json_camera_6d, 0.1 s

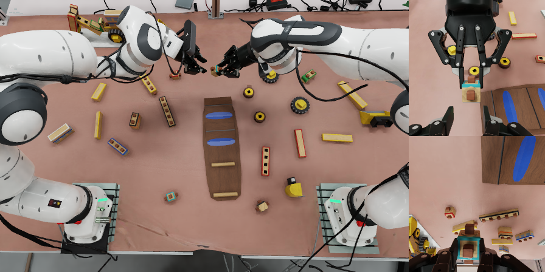R 62 -268 986, -70 21 68, -2 95 -32, 31. L -4 -278 967, 68 23 70, -1 95 -30, 44. Camera 1057, -3 -31 -95
{"right": {"position": [0.062, -0.268, 0.986], "rotation": [0.709, 0.234, 0.665, -0.015, 0.948, -0.317], "gripper": 0.031}, "left": {"position": [-0.004, -0.278, 0.967], "rotation": [0.732, -0.197, -0.652, -0.013, 0.953, -0.302], "gripper": 0.044}}

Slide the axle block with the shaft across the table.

{"right": {"position": [0.062, -0.268, 0.986], "rotation": [0.709, 0.233, 0.665, -0.016, 0.949, -0.316], "gripper": 0.000}, "left": {"position": [0.002, -0.278, 0.965], "rotation": [0.726, -0.203, -0.657, -0.015, 0.950, -0.311], "gripper": 0.044}}
